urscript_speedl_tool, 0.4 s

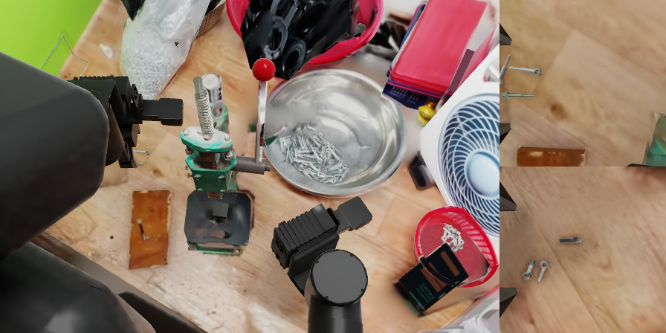R 87 893 218, 0 100 0, 48 0 -88, 76. L -254 892 471, -1 100 1, 2 1 -100, 76. Camera 947, 0 90 43, 100 0 0

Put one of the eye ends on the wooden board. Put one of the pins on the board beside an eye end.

speedl(in_tool([0.023, -0.005, 0.007, 0.00, -0.01, -0.02]), a=5) # right
rq_move(157) # right
speedl(in_tool([-0.006, 0.009, 0.014, 0.00, 0.00, 0.00]), a=5) # left
rq_move(170) # left
